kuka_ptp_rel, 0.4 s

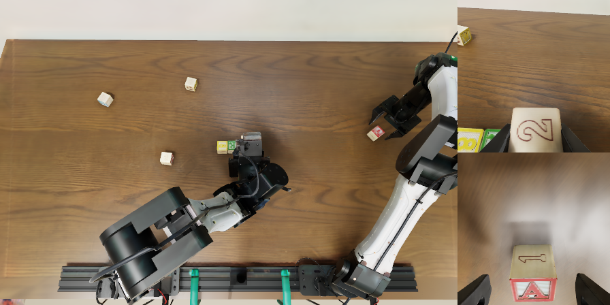R joints -25 147 130 -85 -6 28, 410 -428 36, -14 17 -98, -81 -58 2, 60. L joints -57 110 46 28 -51 -33, 345 -23 86, 93 2 -37, 4 -100 4, 30. Camera 68 33 790, 34 -1 -94, 0 -100 1

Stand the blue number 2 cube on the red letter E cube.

R: PTP_REL {A1 -0.09, A2 0.30, A3 -2.09, A4 1.82, A5 -0.07, A6 -0.40}
R: GRIP(59.7)
L: PTP_REL {A1 0.85, A2 2.72, A3 -1.29, A4 2.86, A5 0.64, A6 0.46}
L: GRIP(18.0)
